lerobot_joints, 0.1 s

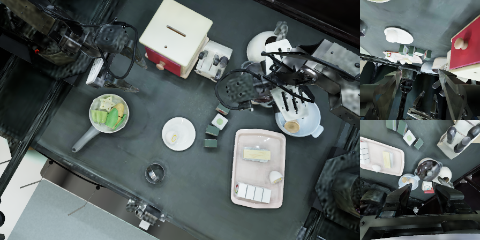R joints -13 4 6 -5 80 -50, 100 -113 196, 9 -5 -99, 77 64 4, 56. L joints -6 -39 70 44 9 -62, -5 187 142, 2 -80 -60, 97 17 -19, 60. Camera -114 17 717, 10 5 -99, 46 -89 0
{"right_j1.pos": -12.9, "right_j2.pos": 3.9, "right_j3.pos": 6.1, "right_j4.pos": -5.3, "right_j5.pos": 80.5, "right_j6.pos": -50.2, "right_grip.pos": 93, "left_j1.pos": -6.2, "left_j2.pos": -38.9, "left_j3.pos": 69.6, "left_j4.pos": 43.7, "left_j5.pos": 9.2, "left_j6.pos": -61.8, "left_grip.pos": 100}

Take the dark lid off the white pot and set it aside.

{"right_j1.pos": -19.6, "right_j2.pos": 9.2, "right_j3.pos": -1.0, "right_j4.pos": -0.8, "right_j5.pos": 80.9, "right_j6.pos": -73.5, "right_grip.pos": 92, "left_j1.pos": -6.2, "left_j2.pos": -38.9, "left_j3.pos": 69.6, "left_j4.pos": 43.7, "left_j5.pos": 9.2, "left_j6.pos": -61.8, "left_grip.pos": 100}
